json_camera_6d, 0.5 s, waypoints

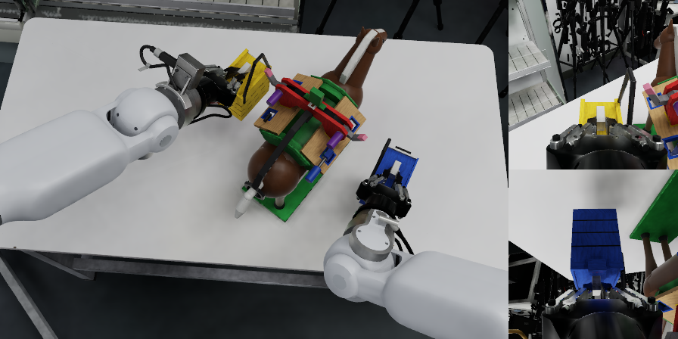R 263 4 946, 40 -46 79, -89 -42 20, 12. L -23 -191 989, 49 -40 78, 78 60 -19, 12. Camera 1081, 0 -35 -94
{"right": {"position": [0.263, 0.004, 0.946], "rotation": [-0.236, 0.782, 0.576, -0.886, -0.417, 0.202], "gripper": 0.012}, "left": {"position": [-0.023, -0.191, 0.989], "rotation": [0.388, -0.697, -0.603, 0.780, 0.597, -0.187], "gripper": 0.012}}

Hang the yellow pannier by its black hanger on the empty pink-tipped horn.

{"right": {"position": [0.234, -0.002, 0.917], "rotation": [-0.334, 0.723, 0.605, -0.781, -0.571, 0.251], "gripper": 0.000}, "left": {"position": [-0.023, -0.192, 0.989], "rotation": [0.387, -0.697, -0.604, 0.781, 0.596, -0.187], "gripper": 0.000}}
